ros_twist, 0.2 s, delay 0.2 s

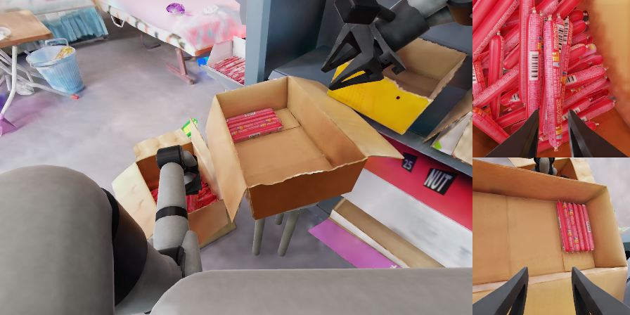R 452 -113 665, 19 60 -78, 93 13 33, 39. L 529 215 211, 27 -1 -96, 18 -98 6, 26. Base. Camera 64 58 864, 69 0 -72, -1 -100 0

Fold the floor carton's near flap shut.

right_twist: {linear: {x: 0.000, y: 0.000, z: 0.000}, angular: {x: 0.00, y: 0.00, z: 0.00}}
right_gripper: {position: 0.040}
left_twist: {linear: {x: -0.030, y: 0.015, z: 0.240}, angular: {x: -0.08, y: -0.56, z: -0.23}}
left_gripper: {position: 0.027}
cmd_vel: {linear: {x: 0.000, y: 0.000}, angular: {z: 0.00}}
